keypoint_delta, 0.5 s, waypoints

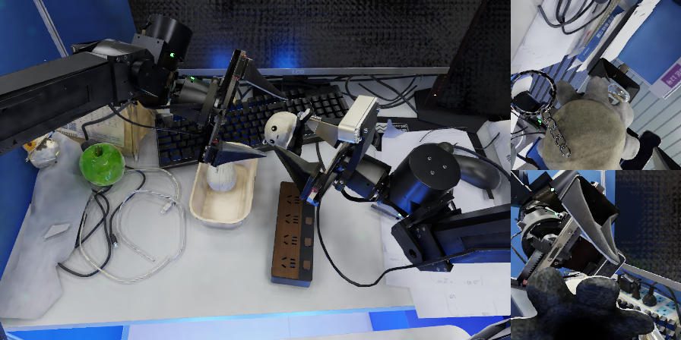R 58 389 359, -84 -15 53, 53 5 85, 75. L 20 381 371, 93 34 -12, 35 -77 54, 87. Camera 602, 0 80 60, 100 0 0

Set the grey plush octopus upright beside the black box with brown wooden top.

R500500500521502534479498466 L515506499499506500501499505
